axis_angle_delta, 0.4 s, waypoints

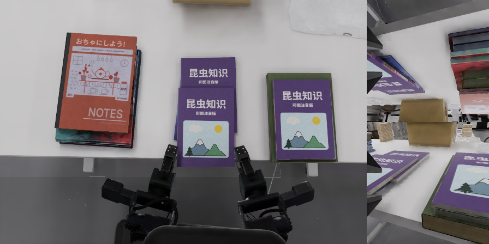R 312 -98 41, 82 28 -50, -47 -18 -87, 31. L 300 76 38, 85 -15 -50, 49 -10 87, 31. Camera 138 31 1152, 22 2 -98, 9 -100 0

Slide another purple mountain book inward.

right position: -0.8 -0.8 -0.3; rotation: 0.42 -0.91 0.05 7.2; gripper: 3.1
left position: 2.1 1.3 1.6; rotation: -0.23 0.12 -0.97 2.8; gripper: 3.2
